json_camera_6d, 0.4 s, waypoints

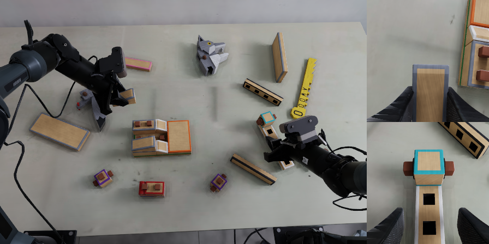R 261 42 724, -26 -29 92, 94 -29 17, 52. L -167 -69 725, 46 34 82, 20 86 -47, 31. Camera 717, 2 -44 -90
{"right": {"position": [0.261, 0.042, 0.724], "rotation": [-0.218, -0.912, -0.348, 0.941, -0.291, 0.171], "gripper": 0.052}, "left": {"position": [-0.167, -0.069, 0.725], "rotation": [0.863, -0.386, -0.327, 0.205, 0.857, -0.472], "gripper": 0.031}}

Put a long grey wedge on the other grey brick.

{"right": {"position": [0.261, 0.041, 0.724], "rotation": [-0.225, -0.909, -0.351, 0.941, -0.296, 0.162], "gripper": 0.054}, "left": {"position": [-0.125, -0.038, 0.691], "rotation": [0.872, -0.297, -0.388, 0.104, 0.889, -0.446], "gripper": 0.000}}
